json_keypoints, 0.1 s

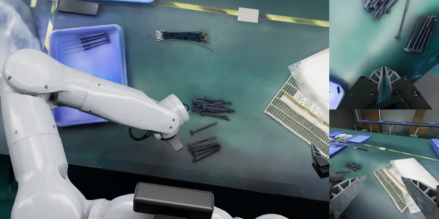R 254 -402 184, 78 29 -55, 35 -94 1, 81. L 232 36 42, -1 0 -100, -74 -67 1, 4. Camera 91 16 1081, 21 3 -98, 13 -99 0
{"right": {"points": [160.4, -436.9, 250.4, 236.1, -354.8, 183.5, 271.8, -449.1, 184.2]}, "left": {"points": [233.5, 35.7, 162.4, 223.2, 27.7, 42.5, 241.2, 43.8, 42.3]}}

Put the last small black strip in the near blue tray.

{"left": {"points": [257.7, 91.4, 174.6, 249.9, 84.1, 54.7, 265.0, 97.1, 54.5]}}
